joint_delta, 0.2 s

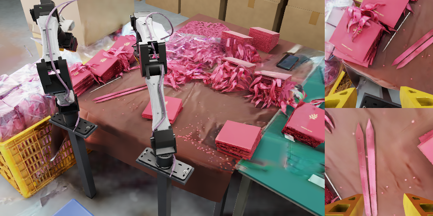R joints 42 132 137 -88 0 75, 343 80 161, 8 8 -99, -54 -84 -11, 39. L joints 46 50 78 -90 13 23, 131 311 288, 49 17 -86, 34 -94 0, 42. Camera -664 -614 932, 66 39 -64, 50 -86 -1

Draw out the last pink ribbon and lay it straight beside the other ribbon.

R500507502498500500501 L500500500500500500501
